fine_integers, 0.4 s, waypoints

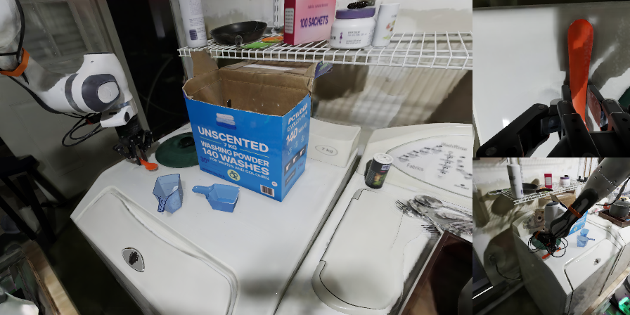R 469 181 8, 0 1 -100, 100 2 0, 18. Camera 198 -513 442, 60 56 -57, 63 -77 -9
46893,18113,807,-21995,-22374,-92,1823

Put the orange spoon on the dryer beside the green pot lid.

46874,18099,807,-21977,-22380,-46,3697
